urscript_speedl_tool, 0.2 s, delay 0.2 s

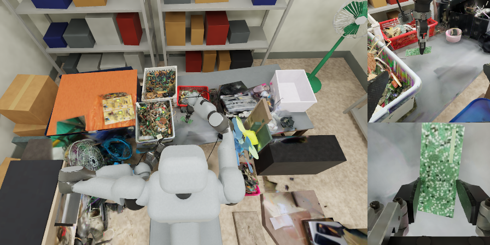R 24 1341 811, -12 99 5, 40 0 92, 43. L -97 1176 543, 49 35 80, 85 0 -52, 99. Camera 1408, -1 86 51, 100 1 0

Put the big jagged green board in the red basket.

speedl(in_tool([0.125, 0.211, -0.079, -0.23, 0.57, 0.36]), a=5) # right
rq_move(255) # right
speedl(in_tool([0.000, 0.000, 0.000, 0.00, 0.00, 0.00]), a=5) # left
rq_move(0) # left
